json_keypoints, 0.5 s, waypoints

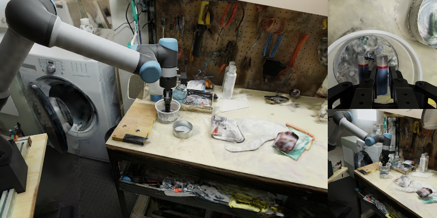R 720 -35 62, -7 -18 -98, -42 -89 19, 13. Camera 391 -807 668, 30 75 -59, 93 -37 0
{"arm": {"points": [729.1, -13.9, 179.5, 727.0, -20.5, 58.6, 713.2, -50.1, 65.0]}}

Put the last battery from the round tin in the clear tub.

{"arm": {"points": [728.6, -14.6, 169.1, 722.7, -27.0, 49.5, 714.4, -44.8, 53.4]}}
